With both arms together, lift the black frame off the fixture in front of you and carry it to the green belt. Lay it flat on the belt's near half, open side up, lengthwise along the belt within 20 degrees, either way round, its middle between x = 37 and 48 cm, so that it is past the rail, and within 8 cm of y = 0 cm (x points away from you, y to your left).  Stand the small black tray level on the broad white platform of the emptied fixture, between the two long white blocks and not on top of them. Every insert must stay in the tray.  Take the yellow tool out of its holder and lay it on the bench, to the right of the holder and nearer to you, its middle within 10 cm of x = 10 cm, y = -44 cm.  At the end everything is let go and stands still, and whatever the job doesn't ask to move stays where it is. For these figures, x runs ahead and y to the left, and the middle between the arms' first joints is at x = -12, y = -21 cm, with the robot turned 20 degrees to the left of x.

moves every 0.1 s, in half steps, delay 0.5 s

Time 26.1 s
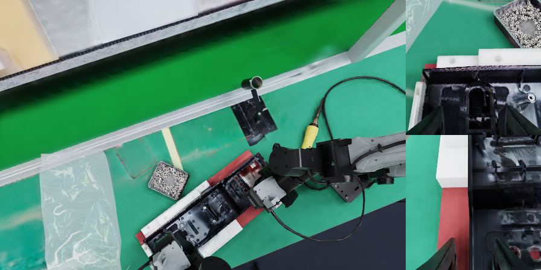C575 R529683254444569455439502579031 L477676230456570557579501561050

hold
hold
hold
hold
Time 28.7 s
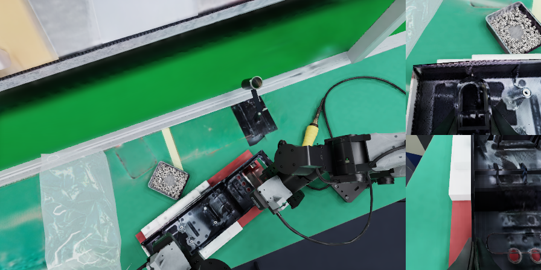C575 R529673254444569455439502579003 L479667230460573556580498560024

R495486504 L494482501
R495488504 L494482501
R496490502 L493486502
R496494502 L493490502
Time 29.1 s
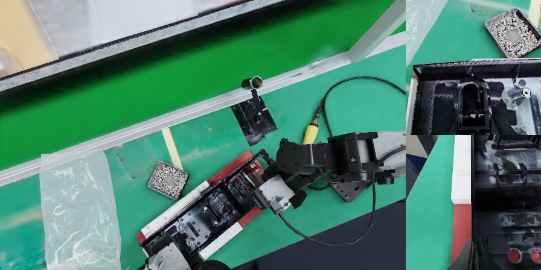C575 R529670254444569455439502579003 L479665230460573555580498560024

R497496500 L494492501
L497494500
L497496500
hold
hold
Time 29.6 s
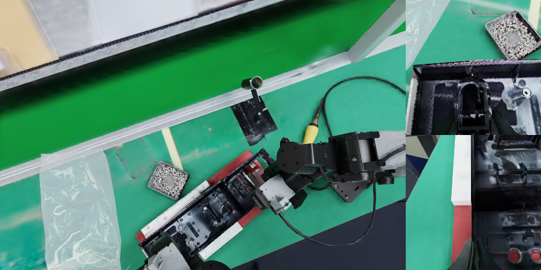C575 R529669254444569455439502579003 L479663230460573556580499560024

hold
R494500511 L490500513500502500490
R486498522500504500498 L482502527
R474498538501506498498 L472502547500508497490
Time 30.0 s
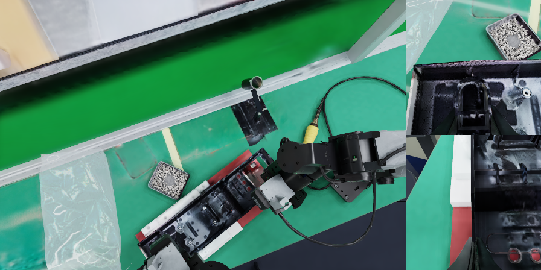C575 R528668254443569455439501579003 L478662230459572556580499560024

R468502546498506496498 L465506559499508494490
R463504552496506495498 L460508565498510493490
R464504553496506495498 L461510568497512490490
R463504555498508496498 L461510568497512490490
R462504554500506497498 L461514568498512493490
R460504555500506497498 L459514567498512493490
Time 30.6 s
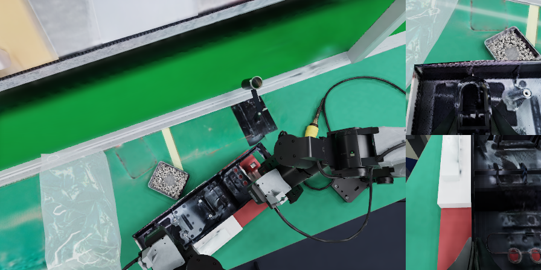C575 R525667258441569458441499581003 L474661236458570559581499559024

R458504556500506497498 L458514569499510492490
R456506557501506498498 L458514569499512492490
R456508557501506498498 L460516570500510493490
R458508559502506497498 L460518570500510493490
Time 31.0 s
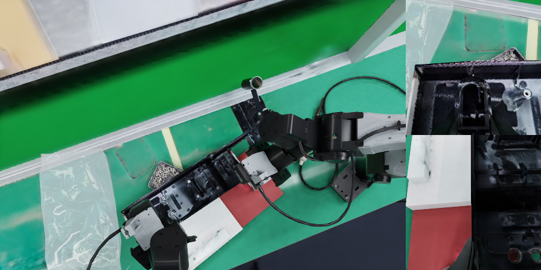C575 R519667267440570460445501584003 L467662248463571560584498554024

R458508559502506497498 L458518571500510493490
R455510559503506500498 L457518573502510494490
R454512561503506500498 L457518573502510494490
R455514559503506500498 L458520571502510494490
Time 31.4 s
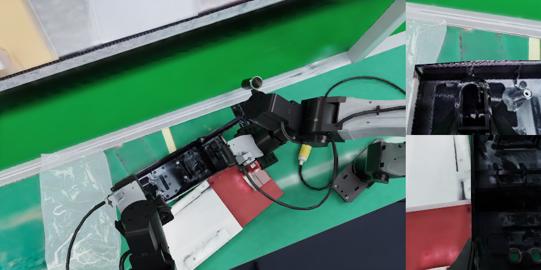C575 R512667277440571463450502586003 L459663260467572561586497550024

R455512559503506500498 L458520571502510494490
R455512559503506500498 L458522571502510494490
R454514561503506500498 L458524571503510492490
R454516561503506500498 L457524573503510492490
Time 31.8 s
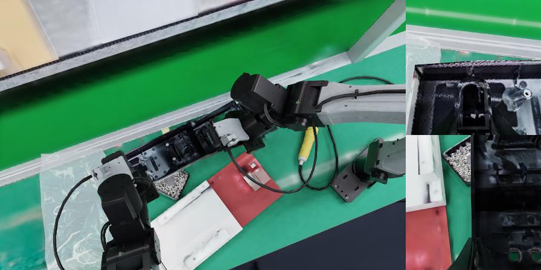C575 R506668286439572466454503589003 L452664272470572563589496546024

R454516561503506500498 L458524571503510492490
R454514561504506498498 L458524571502510491490
R455514559501506498498 L458526571502510491490
R454516561503506500498 L458526571503510492490
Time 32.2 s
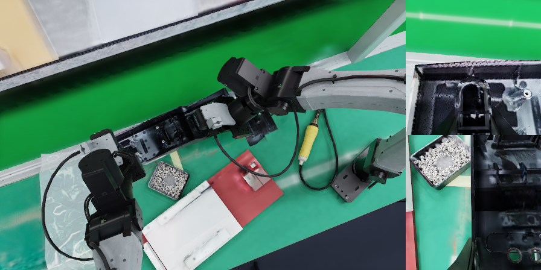C575 R499670296438572469458503591003 L444666284474572564591495542024

R455518559503506500498 L458528571503510492490
R454518558502506497498 L460530570502510491490
R454518558502506497498 L458530571502510491490
R455524556 L462534567503510492490
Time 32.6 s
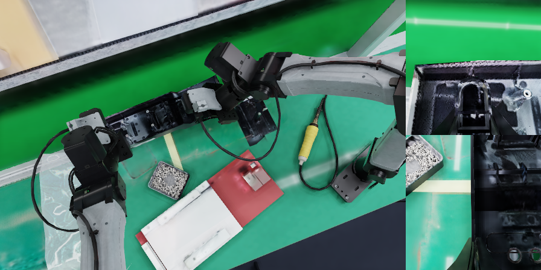C575 R492671306438573472462503592003 L437669296478572565592494538024

R461528551503504500498 L468536559503508492490
R473528535 L479536541500506493490
R479530527 L486538532500506493490
R481530525 L488538526500504493490
